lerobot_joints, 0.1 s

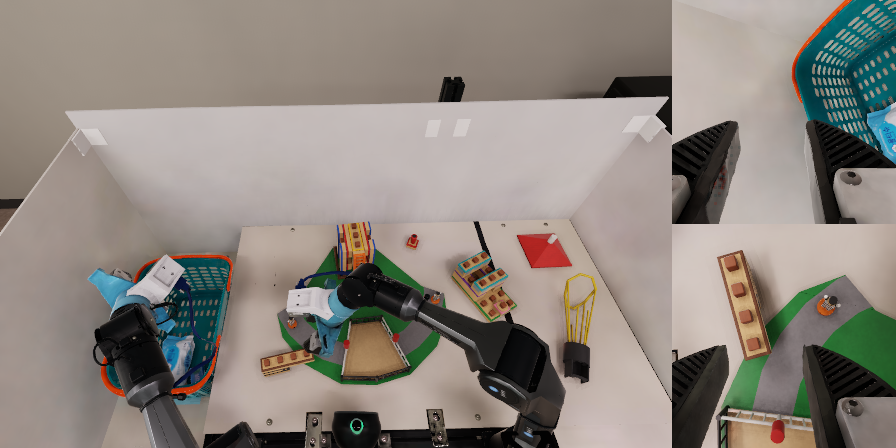R joints 52 109 -94 18 59 -39, 225 132 141, 0 45 -89, 100 -5 -2, 50. L joints 34 59 -60 0 43 72, 267 476 282, 64 46 -61, -29 -60 -75, 43. Camera -80 70 905, 63 0 -78, -2 -100 -1
{"right_j1.pos": 52.3, "right_j2.pos": 108.8, "right_j3.pos": -94.2, "right_j4.pos": 17.7, "right_j5.pos": 58.9, "right_j6.pos": -38.8, "right_grip.pos": 54, "left_j1.pos": 34.4, "left_j2.pos": 59.2, "left_j3.pos": -60.2, "left_j4.pos": -0.1, "left_j5.pos": 42.9, "left_j6.pos": 71.6, "left_grip.pos": 46}

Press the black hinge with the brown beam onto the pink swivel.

{"right_j1.pos": 56.1, "right_j2.pos": 114.2, "right_j3.pos": -101.3, "right_j4.pos": 18.6, "right_j5.pos": 59.5, "right_j6.pos": -39.5, "right_grip.pos": 53, "left_j1.pos": 34.4, "left_j2.pos": 59.2, "left_j3.pos": -60.3, "left_j4.pos": -0.1, "left_j5.pos": 42.9, "left_j6.pos": 71.6, "left_grip.pos": 47}
